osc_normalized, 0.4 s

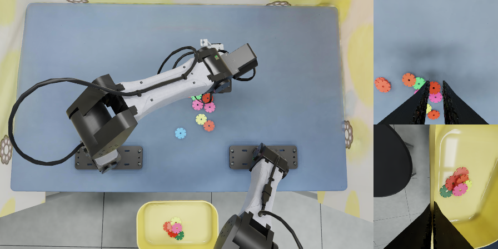R -286 18 -42, 25 5 -97, 97 1 25, 3. L 216 -71 56, 22 -2 -98, 1 -100 2, 23. Camera -3 -13 847, 12 1 -99, 0 -100 -1

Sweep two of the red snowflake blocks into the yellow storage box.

[0.005, -0.001, -0.007, -0.002, 0.002, 0.008, 1.00, -0.001, 0.000, -0.007, 0.000, 0.000, 0.000, 0.52]
